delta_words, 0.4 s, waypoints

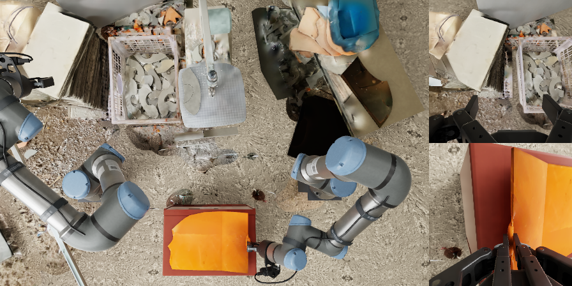R 181 1372 -256, -42 91 0, -91 -42 0, 9. L -612 1027 377, -1 88 48, 100 -1 4, 88. Camera 1736, 1 99 14, 100 -2 0

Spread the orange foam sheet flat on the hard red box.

R right 6 down 20 near 2 tipaway 0 close 9
